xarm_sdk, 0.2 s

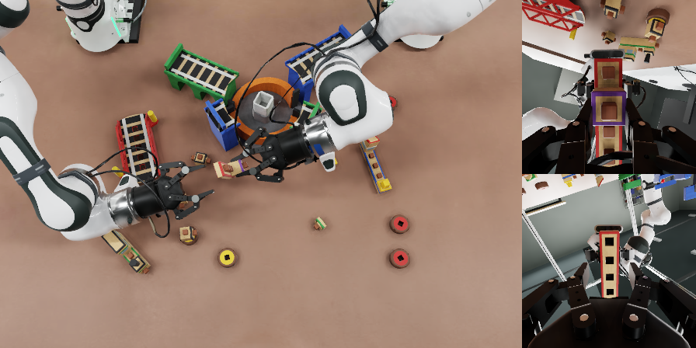R 574 -120 208, -30 94 13, -90 -33 28, 58. L 550 -40 227, 22 -90 -38, 90 34 -26, 32. Camera 859 22 1059, -33 -1 -94, 0 100 -1
right.set_servo_cartesian([574.0, -119.6, 208.0, 65.4, 71.7, 174.2])
right.set_gripper_position(560)
left.set_servo_cartesian([550.0, -39.9, 227.3, -145.1, 62.6, 142.2])
left.set_gripper_position(308)

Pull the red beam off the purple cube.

right.set_servo_cartesian([572.3, -113.9, 208.8, 65.1, 71.8, 173.9])
right.set_gripper_position(562)
left.set_servo_cartesian([549.1, -39.1, 226.9, -144.6, 62.3, 142.6])
left.set_gripper_position(1)
